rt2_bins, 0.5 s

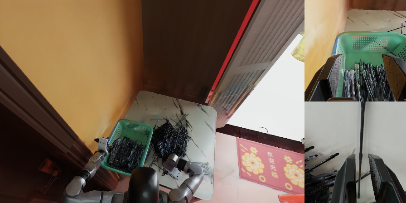R 202 -131 31, 2 1 -100, -85 53 -1, 15. L 331 234 248, 90 -25 -35, -26 -96 1, 49. Camera -56 -18 1102, 64 0 -77, 2 -100 1

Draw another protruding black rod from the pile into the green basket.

0 129 128 128 127 128 128 209 128 128 128 128 128 128 100
